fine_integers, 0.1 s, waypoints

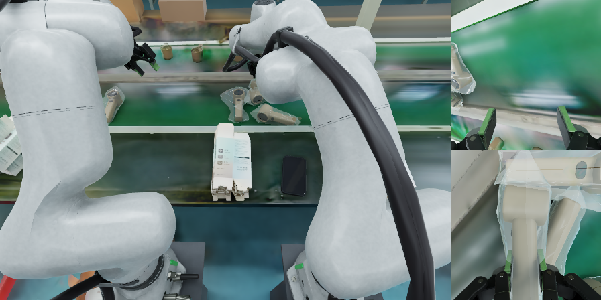R 764 -107 39, 4 -5 -100, -68 -73 1, 28. L 692 348 155, -2 -44 -90, 20 88 -43, 76. Camera -110 5 717, 59 4 -80, 3 -100 -3
76406,-10687,3866,28949,-11309,897,2817,69230,34761,15499,3074,30231,-6995,7556

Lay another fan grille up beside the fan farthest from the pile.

76351,-10710,3882,28956,-11262,764,26,70668,30808,15738,3719,29800,-8790,7497
